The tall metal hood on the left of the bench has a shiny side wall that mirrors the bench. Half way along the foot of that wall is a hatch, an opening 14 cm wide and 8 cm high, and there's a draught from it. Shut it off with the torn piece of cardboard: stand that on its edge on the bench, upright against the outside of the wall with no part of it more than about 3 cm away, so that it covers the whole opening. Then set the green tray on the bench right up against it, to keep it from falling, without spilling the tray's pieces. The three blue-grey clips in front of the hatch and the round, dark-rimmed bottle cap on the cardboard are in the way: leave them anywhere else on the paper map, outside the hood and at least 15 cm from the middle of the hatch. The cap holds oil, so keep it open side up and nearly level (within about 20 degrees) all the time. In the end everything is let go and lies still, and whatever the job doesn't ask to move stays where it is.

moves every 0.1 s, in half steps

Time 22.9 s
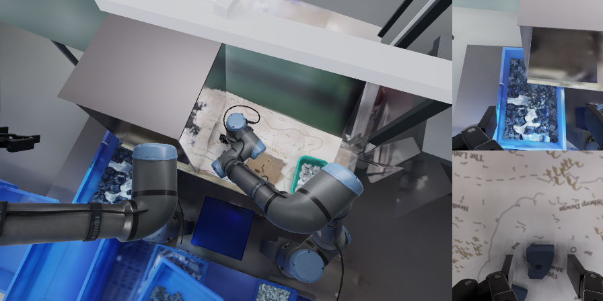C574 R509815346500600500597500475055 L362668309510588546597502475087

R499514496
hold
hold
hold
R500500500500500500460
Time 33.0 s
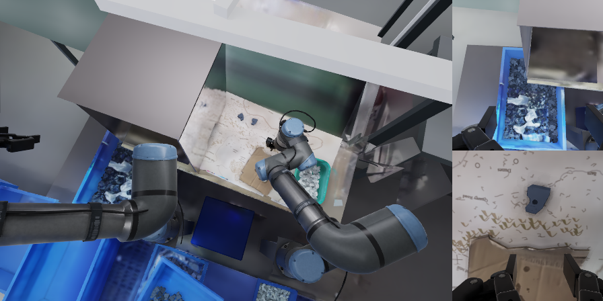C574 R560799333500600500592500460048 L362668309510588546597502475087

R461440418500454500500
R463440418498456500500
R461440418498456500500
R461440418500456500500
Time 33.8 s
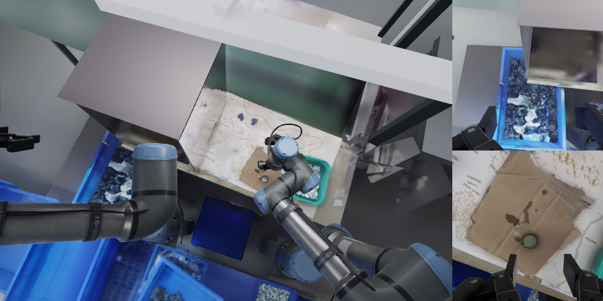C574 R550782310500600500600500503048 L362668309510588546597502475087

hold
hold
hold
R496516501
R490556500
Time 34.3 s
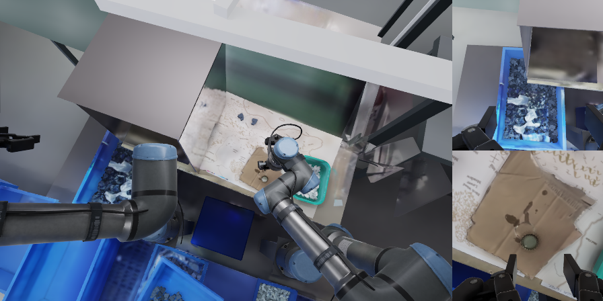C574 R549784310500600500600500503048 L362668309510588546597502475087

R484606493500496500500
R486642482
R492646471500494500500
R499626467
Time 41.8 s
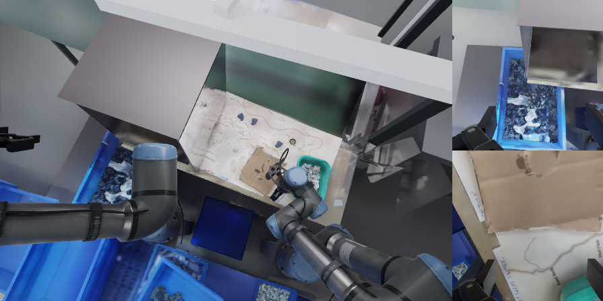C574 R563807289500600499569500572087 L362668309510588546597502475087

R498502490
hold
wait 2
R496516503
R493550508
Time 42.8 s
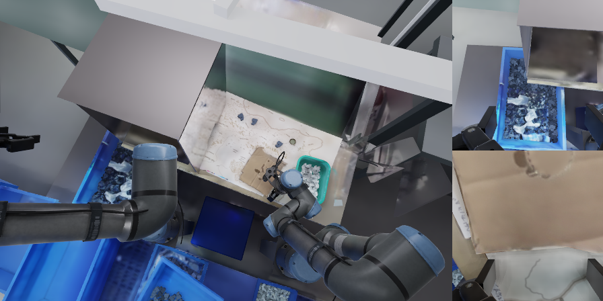C574 R562819290500600500569500572087 L362668309510588546597502475087

hold
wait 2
R474498530500494500500
R424496585500486500500
R400498611500482500500
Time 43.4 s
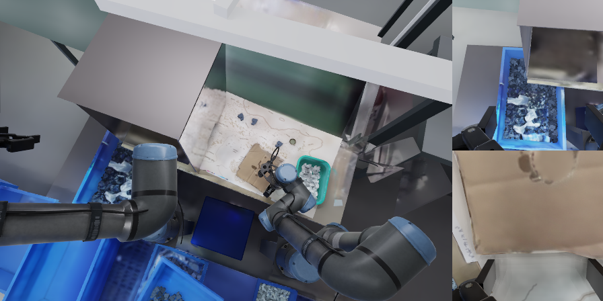C574 R557819296500600500567500575087 L362668309510588546597502475087

R433500573500490500500
R480502523
hold
hold
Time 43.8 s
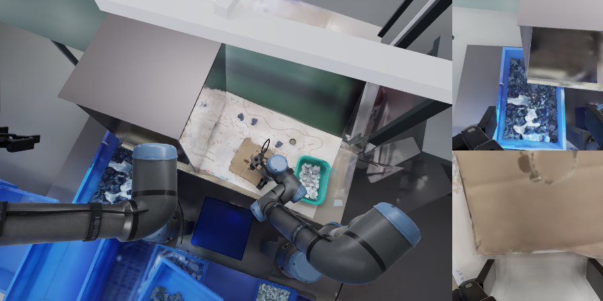C574 R549819305500600500563500577087 L362668309510588546597502475087

hold
hold
hold
R506500507500502500500
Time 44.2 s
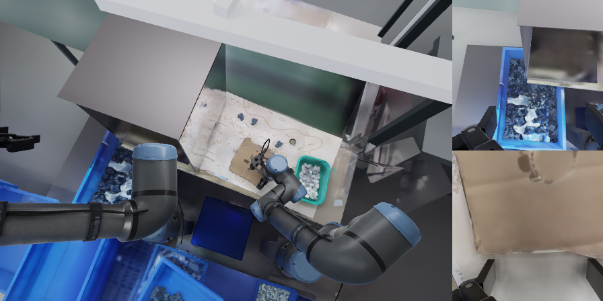C574 R549819305500600500563500577087 L362668309510588546597502475087

R519502521500508500500
R524504526500510500500
R516504517500506500500
R503502505
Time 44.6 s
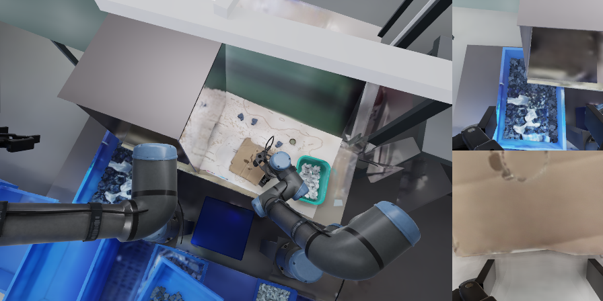C574 R552819308500600500567500575087 L362668309510588546597502475087

hold
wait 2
R472498530500494500500
R419496582500484500500
R397496603500478500500
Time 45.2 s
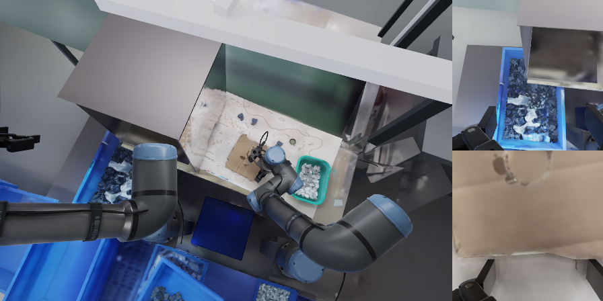C574 R544819316500600500562500578087 L362668309510588546597502475087

R432500565500486500500
R481502518
hold
hold
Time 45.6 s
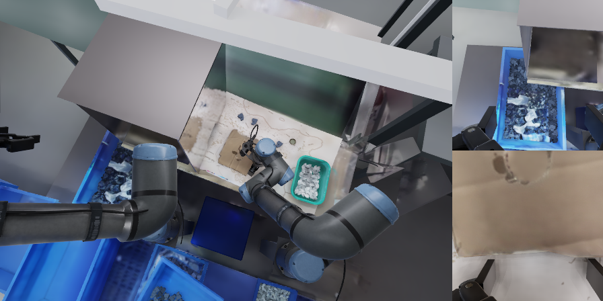C574 R539819322500600500559500581087 L362668309510588546597502475087

hold
hold
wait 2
R502502500
R504504501
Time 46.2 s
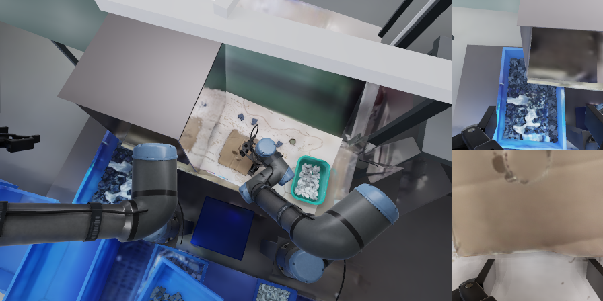C574 R539819322500600500559500581087 L362668309510588546597502475087

R504502501
hold
hold
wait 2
R470500525500496500500
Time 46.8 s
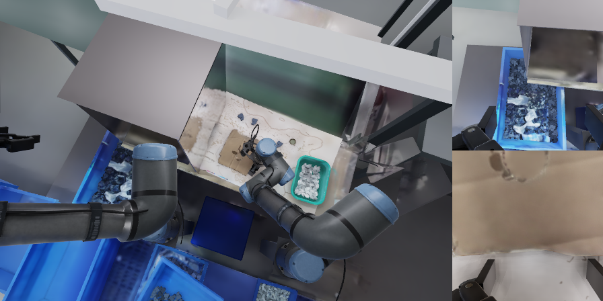C574 R539819322500600500559500581087 L362668309510588546597502475087

R412498567500482500500
R387496585500476500500
R422498555500482500500
R477502515
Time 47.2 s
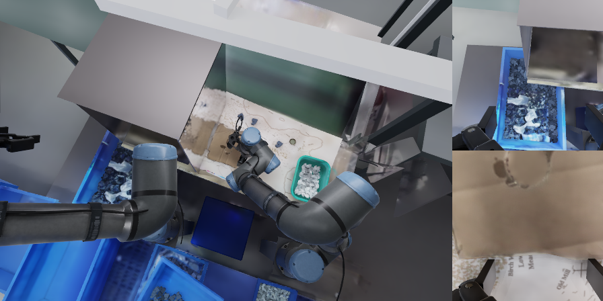C574 R525819333500600500550500587088 L362668309510588546597502475087

hold
hold
hold
hold
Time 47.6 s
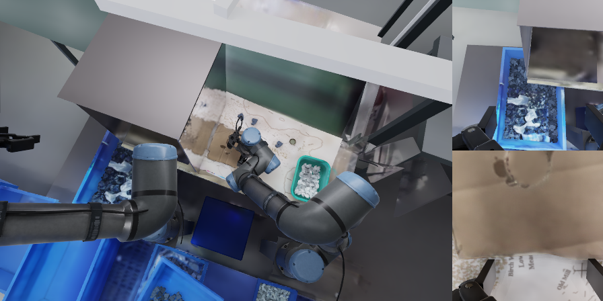C574 R525819333500600500550500587088 L362668309510588546597502475087

hold
R502500500
R504502499
R506502499
R506502501
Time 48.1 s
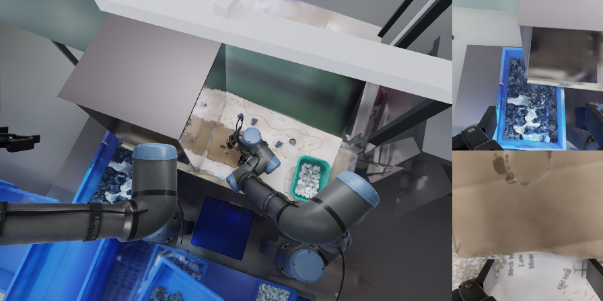C574 R525819333500600500550500587088 L362668309510588546597502475087

R506502501
R504500501
hold
hold
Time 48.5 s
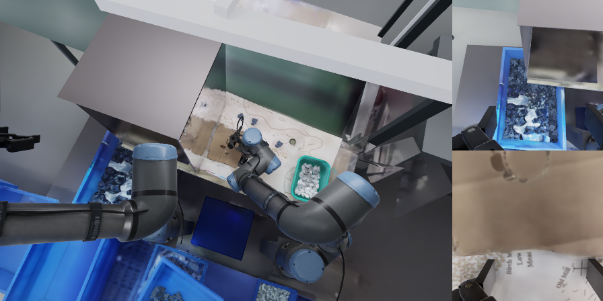C574 R526819333500600500550500587088 L362668309510588546597502475087

hold
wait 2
R496500503
R491498506
R491498504500508500500
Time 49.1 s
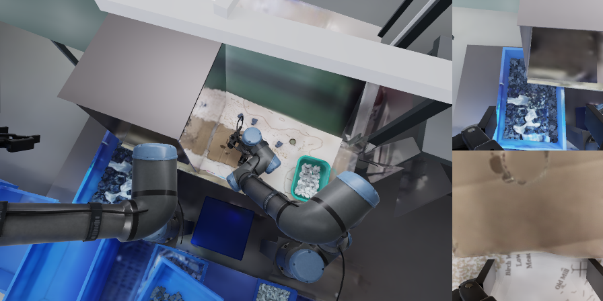C574 R525819333500600500550500587088 L362668309510588546597502475087

R492500502500516500500
R496500499498516500500
R496498499495508503500
R496494501491502506500
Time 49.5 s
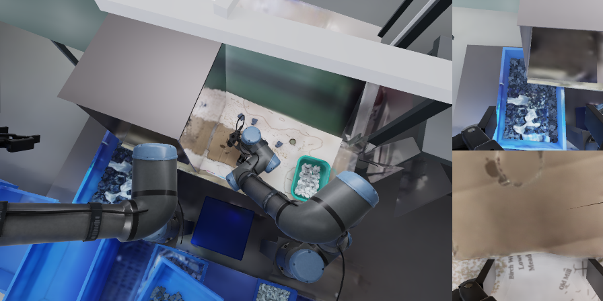C574 R525819333499600498557502582088 L362668309510588546597502475087

R496492501489500508500
R496494503493496506500
R496496503496494503500
R497500505498490500500
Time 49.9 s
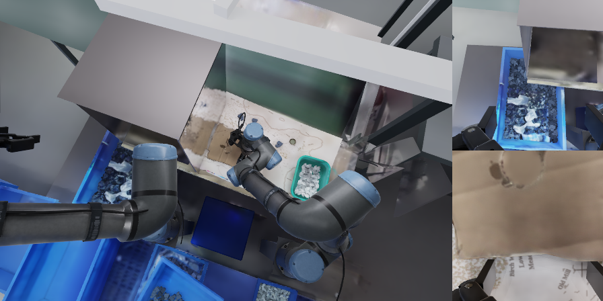C574 R524818333496600494554507584088 L362668309510588546597502475087

R497500505498490500500
R496500503500492500500
R496498501
R496496501503492505500
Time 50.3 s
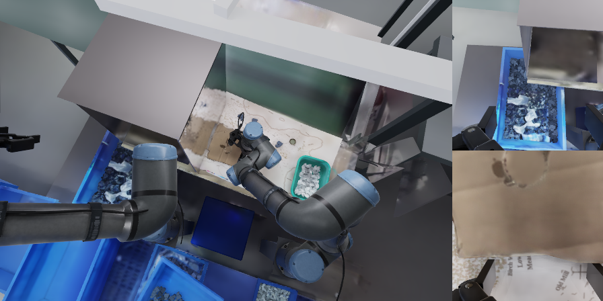C574 R524818334497600493551508586088 L362668309510588546597502475087

R496492503506488509500
R495486503516484517500
R493482504523486524500
R487476505527484531500
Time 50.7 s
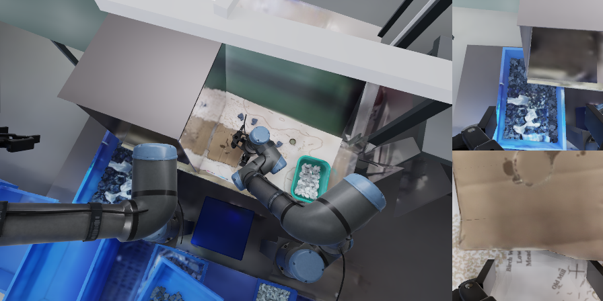C574 R524816334486599502543504590088 L362668309510588546597502475087

R485470507525484534500
R477460509522486538500
R471452510519490541500
R468444513517496541500
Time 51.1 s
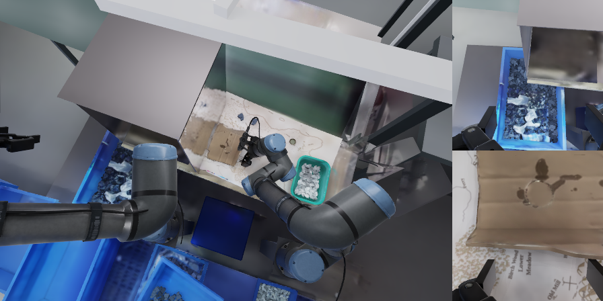C574 R520809336463592513535501594088 L362668309510588546597502475087

R466440513517500541500
R459442517517500541500
R453446518517500541500
R443454522514500540500
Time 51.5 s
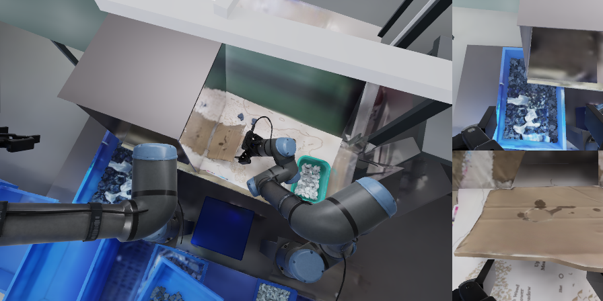C574 R513799339441577522535500594088 L362668309510588546597502475087

R439454523514500540500
R433456524511500534500
R432456526510500531500
R432458524506500517500
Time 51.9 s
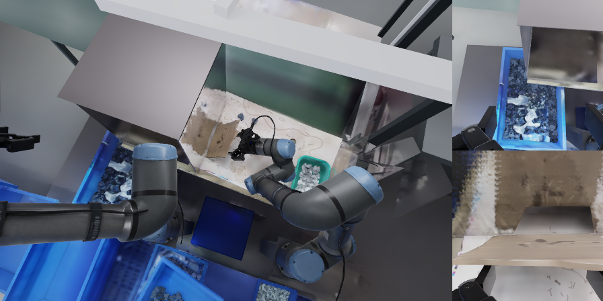C574 R503792342427563527535500594088 L362668309510588546597502475087

R436458526504500507500
R439460523
R443460522
R447466519
